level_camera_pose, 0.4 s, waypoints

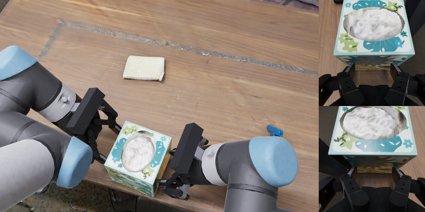R 20 682 209, -53 82 21, 37 1 93, 65. L -113 671 260, 54 82 -21, -37 0 -93, 65. Camera 759, 0 88 48, 100 0 0
R505670302447582521537501593065 L472668315554582479463500407065

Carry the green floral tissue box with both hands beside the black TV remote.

R503670303447582521537500593065 L473668314553582478463500407065
